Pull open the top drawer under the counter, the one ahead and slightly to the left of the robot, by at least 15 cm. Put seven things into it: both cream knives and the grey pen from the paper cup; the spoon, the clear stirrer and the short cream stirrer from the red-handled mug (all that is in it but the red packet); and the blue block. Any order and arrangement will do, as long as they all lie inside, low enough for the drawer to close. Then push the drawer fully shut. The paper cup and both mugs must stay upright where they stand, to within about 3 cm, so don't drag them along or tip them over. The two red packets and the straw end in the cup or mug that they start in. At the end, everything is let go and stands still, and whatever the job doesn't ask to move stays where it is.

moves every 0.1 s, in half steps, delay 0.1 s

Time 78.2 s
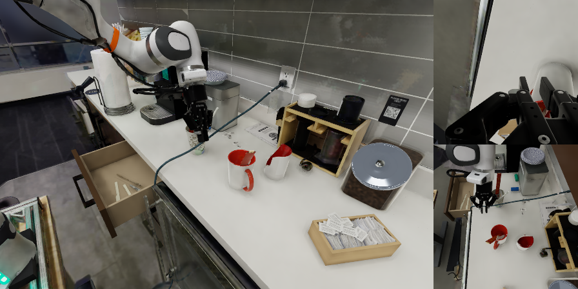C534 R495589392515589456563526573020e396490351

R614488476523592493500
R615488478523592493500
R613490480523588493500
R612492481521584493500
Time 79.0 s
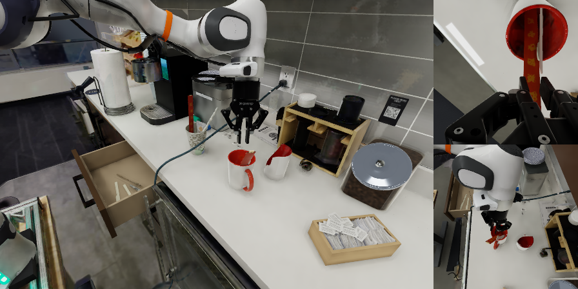C534 R523582379498596473600505507020e413502352

R531528511507524502500
R518526515506514504500
R508520518504508505500
R504514520504504505500
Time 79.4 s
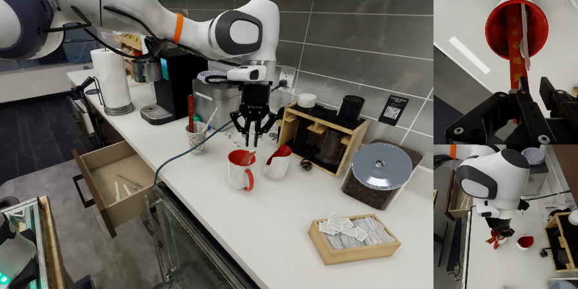C534 R527584378497597474600503498020e417506353

R504512518504504505500
R503512516504502507500
R504512513
R509508510
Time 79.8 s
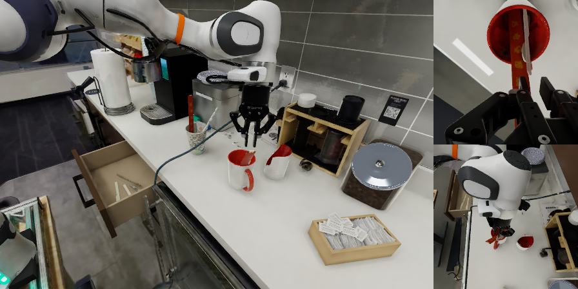C534 R526585379494597475600505497020e418507353

R508502506
R507496502
R502494499
R499494498
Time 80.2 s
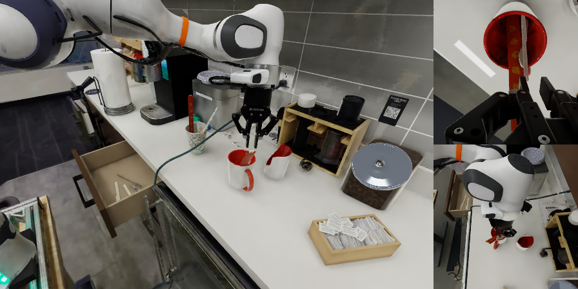C534 R527586380494597476600506496020e420509354

R497496499
R496498499
R496500499
R496500499
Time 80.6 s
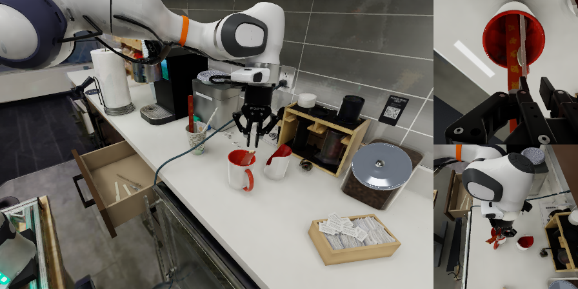C534 R528585380494597476600506497020e420509354

R496500499
R496500499
R496500499
R496500499
R494514496
R495530491
R494542489
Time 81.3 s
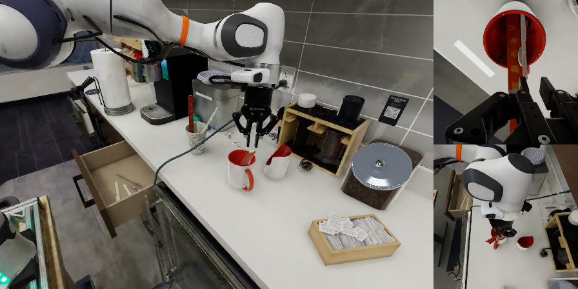C534 R527587380493597476600507497020e420509354

R498550488
R503550489
R503548489
R503542491
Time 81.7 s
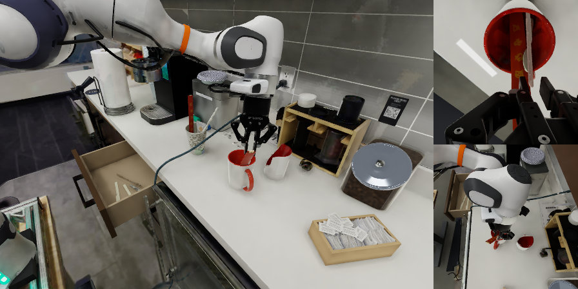C534 R526594378492597476600508497020e420509354

R504536492
R505522496
R506512498
R506506500
